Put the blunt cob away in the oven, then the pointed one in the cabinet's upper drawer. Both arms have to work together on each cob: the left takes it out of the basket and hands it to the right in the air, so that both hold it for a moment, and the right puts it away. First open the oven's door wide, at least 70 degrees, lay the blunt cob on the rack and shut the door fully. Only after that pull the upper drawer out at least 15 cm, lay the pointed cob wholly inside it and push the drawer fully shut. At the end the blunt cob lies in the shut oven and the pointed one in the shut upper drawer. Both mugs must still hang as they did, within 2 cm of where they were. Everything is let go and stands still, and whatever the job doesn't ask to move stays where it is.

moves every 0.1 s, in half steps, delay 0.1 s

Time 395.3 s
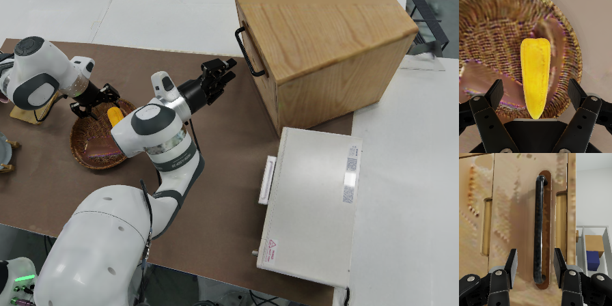C567 R472663376568524570523403511044e434603225 L352712377500600500588500547084e279620285

R546522582507498504500
R542520582507500504500
R538518577507500504500
R528514562507500504500
R520508547507502504500
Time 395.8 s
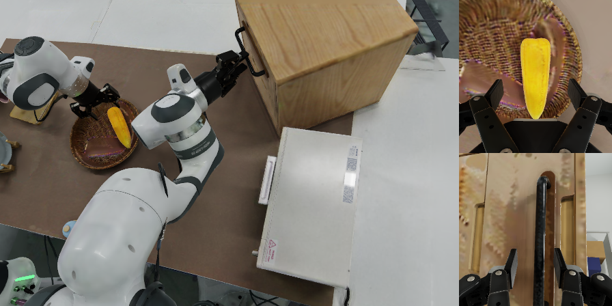C567 R478666384566523571523403511044e436605231 L352712377500600500588500547084e279620285

R513504536507502504460
R507502530507502504460
R507502527505502503460
R508504526505502503475
R505512522504500505486
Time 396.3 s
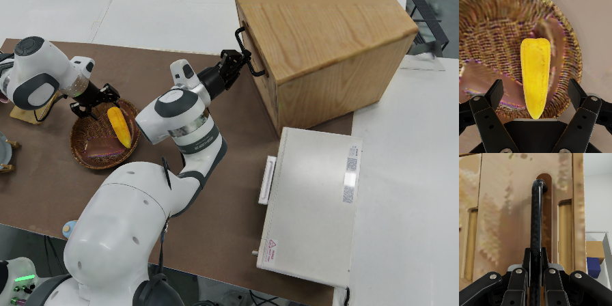C567 R480665386566522571523403510013e436606234 L352712377500600500588500547084e279620285

R505512522502500504486
R505512522502500504486
R505512522
R505512522
R505512522
R505512522
R480512514
R455512505
R428512496 L500512500500500500494
R399512485 L503526499500500500494
R378512477 L503536499500502500494
R361512471 L504544500500502500495
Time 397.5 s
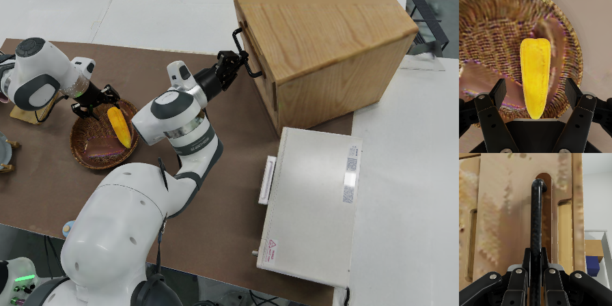C567 R475665385568522571522403508013e435605232 L352714377500600500588500547078e279620285

R354512467 L504548500500502500495
R357512469501498505490 L504546500500502500495
R357512469 L503542499
R360512469 L503540499
R366512470500496504490 L500538500
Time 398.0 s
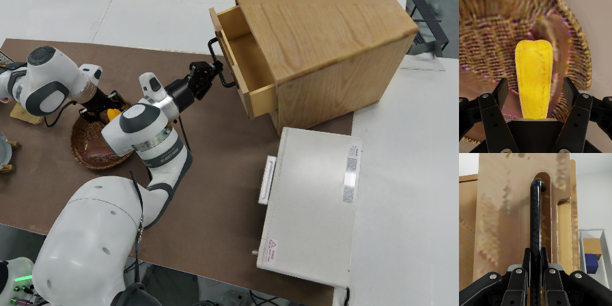C567 R458665379568521570522403507013e431604228 L352722377500600500589500546073e280622287

R366512470498496503490 L500536500
R366512470497496505490 L500534500
R370512471497496505490 L500530500
R378512473497496505490 L500520500
R386512475498496503490 L499510502
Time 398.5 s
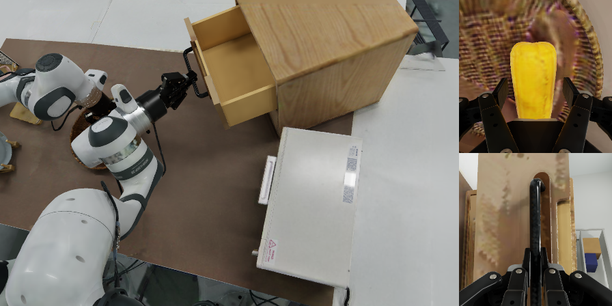C567 R439665373568521570523403506013e428603224 L353729377501600499589500546073e281624288

R413512485498496503535 L499504502501500503460
R437512492496496502535 L499500502501500503460
R456512499496496502535 L499500502501500503460
R479510499496500502523 L499500502501500503460
R494508499498504503510 L500500500501500503460
